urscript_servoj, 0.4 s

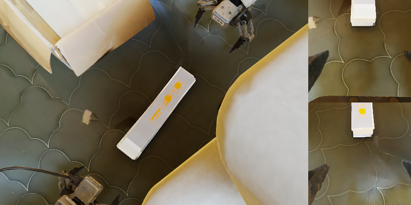R joints -61 43 -1 85 -13 12 -67, 270 -204 99, -14 54 -83, 97 25 1, 100. L joints 102 -65 -38 -104 27 -3 63, 166 201 100, 14 -55 -83, -97 -25 0, 100. Camera 95 105 1246, 12 -9 -99, -61 -79 0
servoj([-1.0583, 0.7459, -0.0228, 1.4789, -0.2215, 0.2024, -1.1691]) # right
rq_move(3) # right
servoj([1.7745, -1.1431, -0.6654, -1.8114, 0.4771, -0.0576, 1.1017]) # left
rq_move(2) # left

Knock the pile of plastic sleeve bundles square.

servoj([-1.0436, 0.7286, -0.0471, 1.4708, -0.2007, 0.2050, -1.1566]) # right
rq_move(0) # right
servoj([1.7731, -1.1378, -0.6723, -1.8017, 0.4695, -0.0645, 1.1064]) # left
rq_move(0) # left
